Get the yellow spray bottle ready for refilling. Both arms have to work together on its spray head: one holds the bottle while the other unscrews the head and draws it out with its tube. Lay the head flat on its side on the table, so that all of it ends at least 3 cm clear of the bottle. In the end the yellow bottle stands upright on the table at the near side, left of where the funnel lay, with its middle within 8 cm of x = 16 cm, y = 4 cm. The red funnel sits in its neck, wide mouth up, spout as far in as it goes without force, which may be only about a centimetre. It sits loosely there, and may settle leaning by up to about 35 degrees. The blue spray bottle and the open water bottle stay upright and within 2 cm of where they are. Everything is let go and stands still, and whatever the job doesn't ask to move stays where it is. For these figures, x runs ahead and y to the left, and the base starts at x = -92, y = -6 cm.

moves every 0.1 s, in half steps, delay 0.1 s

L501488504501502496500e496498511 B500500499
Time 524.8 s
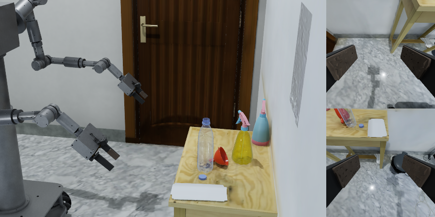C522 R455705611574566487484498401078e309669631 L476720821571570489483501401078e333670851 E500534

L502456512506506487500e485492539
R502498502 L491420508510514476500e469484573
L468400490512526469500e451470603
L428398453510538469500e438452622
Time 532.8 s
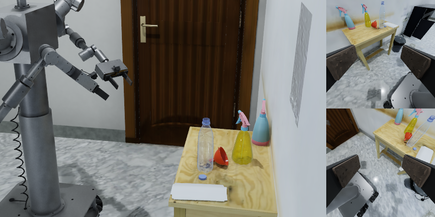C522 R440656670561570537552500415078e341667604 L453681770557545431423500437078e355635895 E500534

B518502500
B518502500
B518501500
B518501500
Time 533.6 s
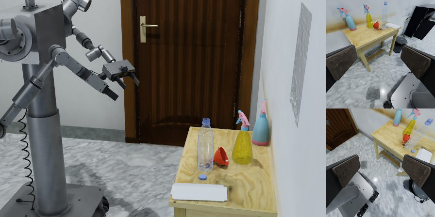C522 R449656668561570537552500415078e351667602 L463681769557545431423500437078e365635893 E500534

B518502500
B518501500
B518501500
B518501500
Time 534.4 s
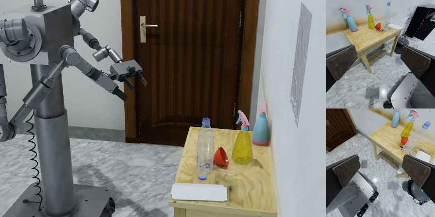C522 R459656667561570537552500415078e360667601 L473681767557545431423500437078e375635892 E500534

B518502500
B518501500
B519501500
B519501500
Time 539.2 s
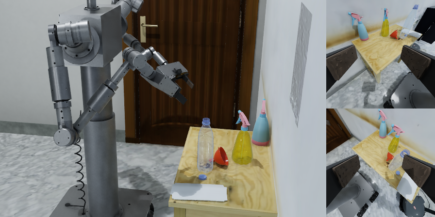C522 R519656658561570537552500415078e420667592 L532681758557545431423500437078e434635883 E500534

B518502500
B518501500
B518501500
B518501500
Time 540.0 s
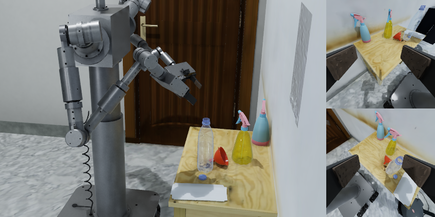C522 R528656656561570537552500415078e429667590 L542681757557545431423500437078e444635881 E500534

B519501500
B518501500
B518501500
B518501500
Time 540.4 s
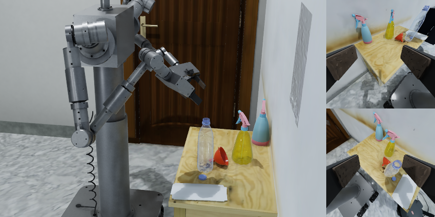C522 R533656655561570537552500415078e435667590 L547681756557545431423500437078e449635880 E500534

B518502500
B518502500
B513502500
B509501500
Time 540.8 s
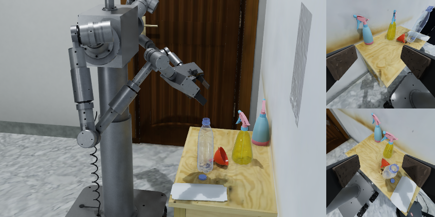C522 R538656655561570537552500415078e439667589 L552681755557545431423500437078e453635880 E500534

hold
hold
hold
hold
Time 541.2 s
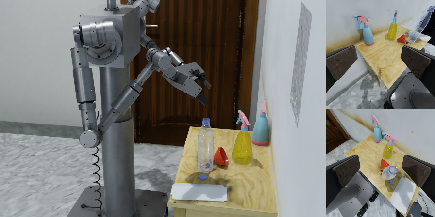C522 R539656655561570537552500415078e440667589 L553681755557545431423500437078e455636879 E500534

hold
L501506496e508504500
L504518481498504500500e517516491
L509534460494510499500e522536477
L513548440489512498500e532550463
L520556423485512497500e542562451
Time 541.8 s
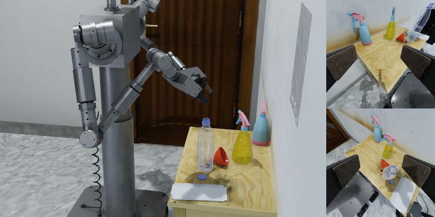C522 R539656655561570537552500415078e440667589 L554689748553542426419499441078e460642874 E500534

L527556405483512495500e553570437
L531556394483512495500e561570427
L537550385480512492500e567568416
L542542380478510490500e572564407
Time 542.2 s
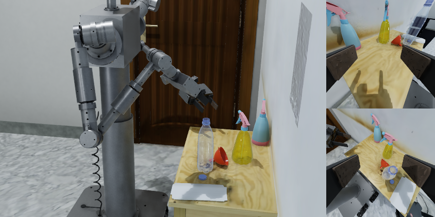C522 R539656655561570537553500415078e440667589 L561702726547529417414495449078e472656860 E500534

L547530375477506488500e577556400
L548518377479502488500e576544396
L549512383482500489500e571534395
L547506393484498489500e566524398
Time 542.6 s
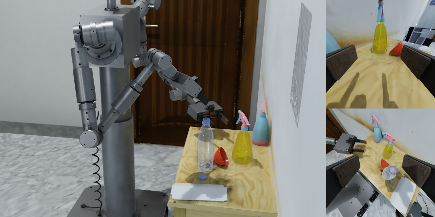C522 R539656655561570537553500415078e440667589 L570708701547513412412495452078e486666839 E500534

L541500407487496486500e555514406
L536498420491494487500e547506416
L528496436494494491500e538502432
L522494453495496493500e525500448
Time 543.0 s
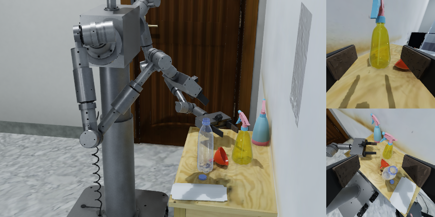C522 R539656655561570537553500415078e440667589 L578709684551502414414500449078e496668822 E500534

L511496473e514498469
L504496489e506500489
L502498498
hold
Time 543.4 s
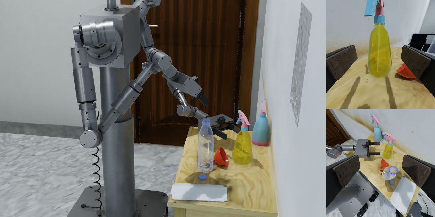C522 R539656655561570537553500415078e440667589 L580709681551500414414500449078e499668816 E500534

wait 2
R500500512 L506500489
R505500524502502498500 L510502480
R504500520 L511500482
R504500520499500496500 L510500480
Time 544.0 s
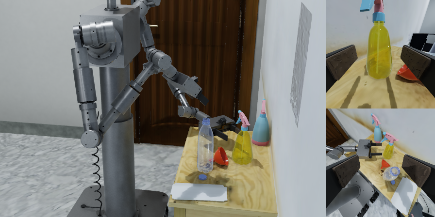C522 R539657657561570537552500414078e441668591 L581709678551500414414501449078e501668813 E500534

R505498524501502496500 L512502477
R505498526 L514502475
R505500526502500498500 L514504475
R503500516 L509500484
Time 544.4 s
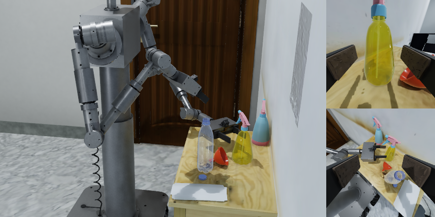C522 R540657663563568537551499414078e441668593 L584710673551500414414501449078e503667808 E500534

R503500516502502498500 L509500484
R505500524 L512504479
R505500526502502498500 L512504477
R505498524 L512502477
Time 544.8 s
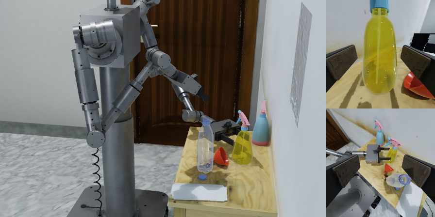C522 R541657667565567537550500413078e442669596 L587711670552500414414501448078e506666804 E500534

R503498514500500498500 L507502484
R503498514 L506502487
R503500516502500498500 L510502486
R503500516 L509502484
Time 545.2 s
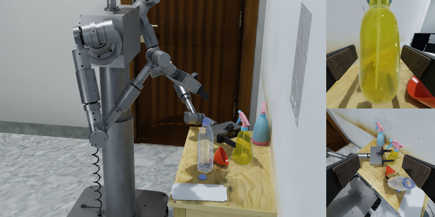C522 R542656670566565537550499413078e443670598 L588712667551500414414501449078e508665799 E500534

R502500512502502498500 L506500487
R501500506 L501498494500500500492
L500500498500500500492
L500500500500500500484
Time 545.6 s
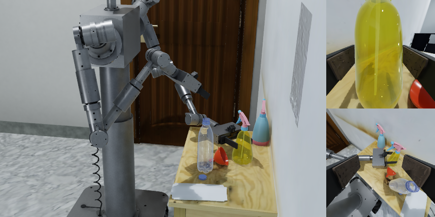C522 R542657672567564537549499413078e442670599 L589712665551500414414501449073e509664797 E500534

L500498500500500500484
L500500500500500500484
L500500500500500500492
L500500500500500500492
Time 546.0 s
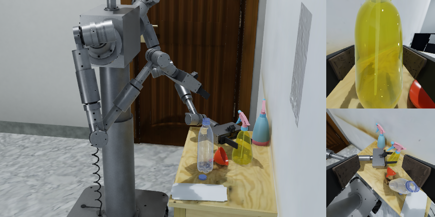C522 R542657672567564537549499413078e442670599 L589712665551500414414501449071e509664797 E500534

L500494500500500500492
L500488500
L500488500
L500490500
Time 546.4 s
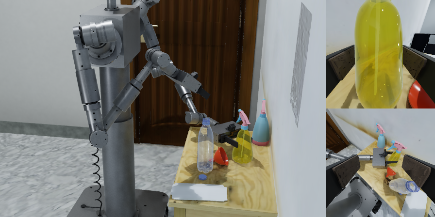C522 R542657672567564537549499413078e442670599 L589709664551500414414500449071e509664798 E500534

L500490500
L500490502
L502492502
L500494500
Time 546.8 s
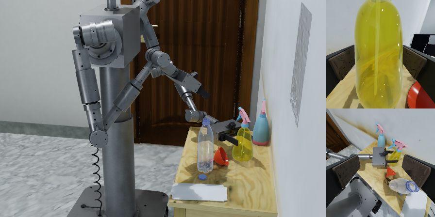C522 R542657672567564537549499413078e442670599 L589708664551500414414500449071e509665799 E500534

L500492500
L500492502
L500492500
L500492500e507498507
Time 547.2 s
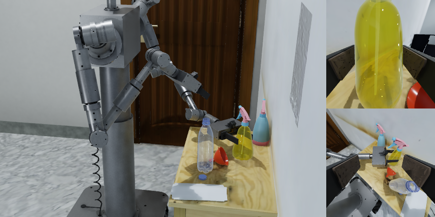C522 R542657672567564537549499413078e442670599 L589706664551500414414500449071e509665800 E500534

L500492500e508498509
L500492500
L500492500
L500496500
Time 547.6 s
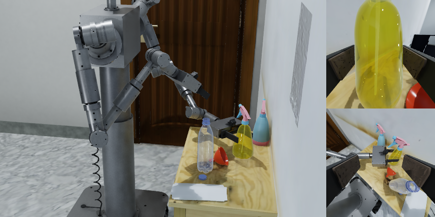C522 R542657672567564537549499413078e442670599 L589704664551500414414500449071e509665801 E500534

hold
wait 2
L496500509500498498490e491504508
L480502534497494496490e473512530
L458506567493486497490e447520555
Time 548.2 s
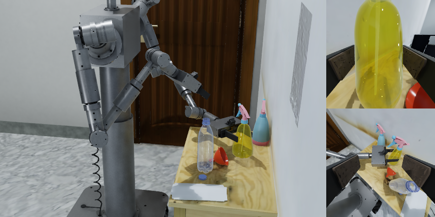C522 R542657672567564537549499413078e442670599 L587703667553498415415502447071e505666805 E500534

L441510595494480499490e423522576
L431512617496474501490e405518588
L427512628498470502490e393510590
L427514628501470506490e392498584
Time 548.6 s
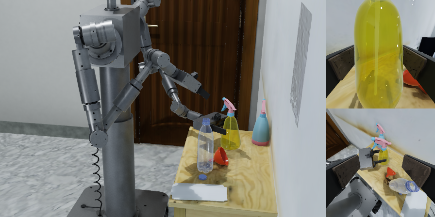C522 R542657672567564537549499413078e442670599 L574704690568494426426501432071e489669820 E500534

L433510617505472507490e402490574
L445512596506476509490e420486558
L465510560503486507490e450490534
L484506523e480494514
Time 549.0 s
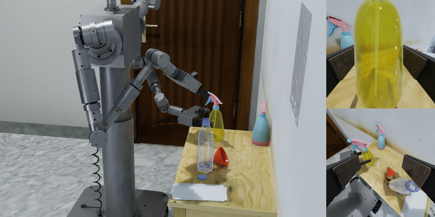C522 R542657672567564537549499413078e442670599 L563706710579500439439500421071e473668832 E500534

L497502505
hold
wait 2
L500504500
L500510500
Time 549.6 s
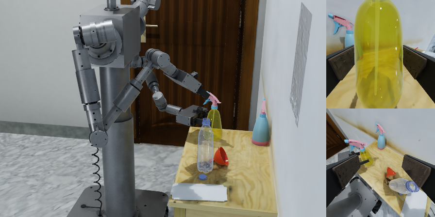C522 R542657672567564537549499413078e442670599 L562706710579500439439500421071e471667833 E500534

L500512500
L500510498
L500508498
L500506500
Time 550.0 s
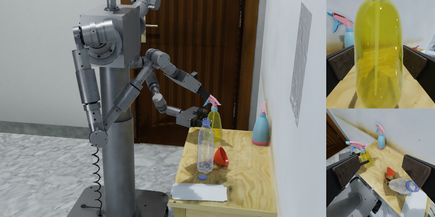C522 R542657672567564537549499413078e442670599 L562708710579500439439500421071e472668833 E500534

L500508500
L500508500
L500508500
L500506500
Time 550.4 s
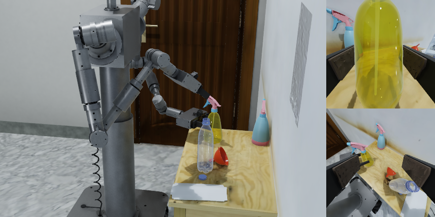C522 R542657672567564537549499413078e442670599 L562710711579500439439500421071e473668832 E500534

L500506500
L500508498
L500508498
L500508500
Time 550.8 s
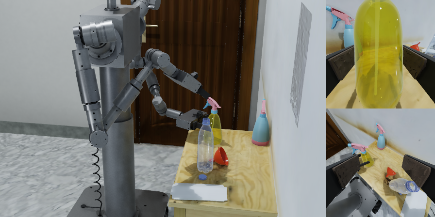C522 R542657672567564537549499413078e442670599 L562712710579500439439500421071e474668832 E500534

L500504500
hold
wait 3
R504502499e504500501
R514510499500506500500e501500504
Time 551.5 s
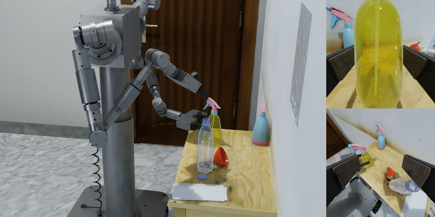C522 R543657672567564537549499413078e442670599 L562712710579500439439500421071e474668832 E500534

R525522501502516500500e496502509
R535532501506520499500e490502510
R541542502506522497500e485502509
R542548506505524493500e484502511
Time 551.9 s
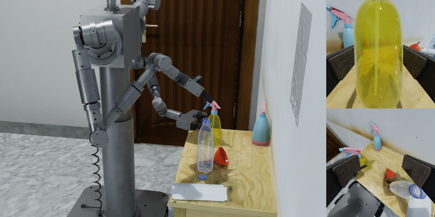C522 R550663672573562529536502407078e440670601 L562712710579500439439500421071e474668832 E500534

R541552511504524491500e480502514
R536554518502522487500e481502516
R530552527501518484500e481502516
R520550539502512481500e479502516
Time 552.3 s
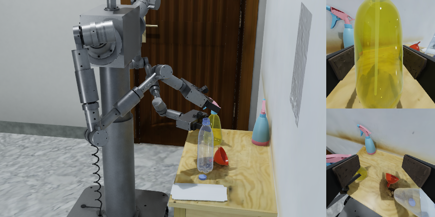C522 R558674676582554518520502402078e436671604 L562712710579500439439500421071e474668832 E500534

R512546551502506479500e479502516
R500540563500500478500e481502516
R488534574500494480500e483500516
R479532579502488481500e482500514
